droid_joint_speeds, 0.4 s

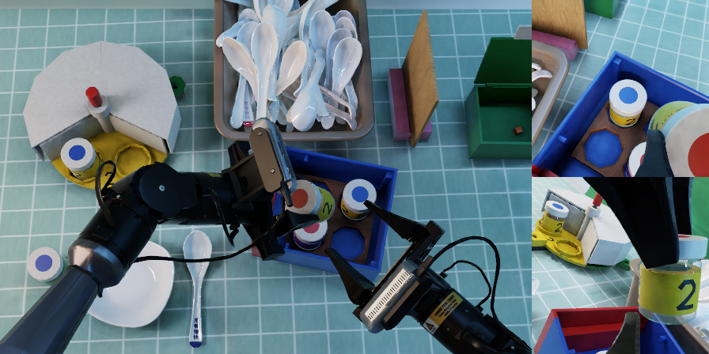R joints 33 79 -18 -13 -50 -20, 276 -70 191, 72 68 -14, 66 -61 44, 70. L joints -27 93 -69 -56 46 79, 316 -5 205, 18 -76 -63, -96 -28 6, 46. Camera 53 40 1034, 33 0 -94, -1 -100 0

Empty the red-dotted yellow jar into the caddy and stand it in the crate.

[0.00, 0.00, 0.00, -0.03, 0.00, 0.00, 0.29, 0.00, 0.02, -0.02, 0.00, 0.01, -0.01, 0.99]
